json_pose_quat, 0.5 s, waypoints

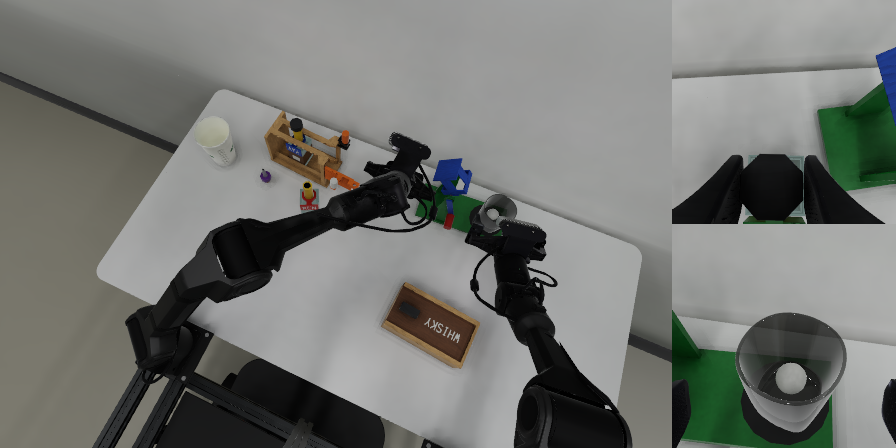R 508 -232 108, 84 16 -52, 18 -98 0, 99. L 511 2 147, 64 -3 -77, -6 -100 -1, 28. Camera 109 -19 869, 31 14 -94, 42 -91 0
{"right": {"position": [0.508, -0.232, 0.108], "rotation": [0.044, -0.867, -0.080, -0.490], "gripper": 0.099}, "left": {"position": [0.511, 0.002, 0.147], "rotation": [0.007, 0.941, -0.030, 0.338], "gripper": 0.028}}

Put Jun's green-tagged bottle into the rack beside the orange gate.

{"right": {"gripper": 0.100}, "left": {"position": [0.512, 0.013, 0.162], "rotation": [0.012, 0.939, -0.031, 0.343], "gripper": 0.000}}
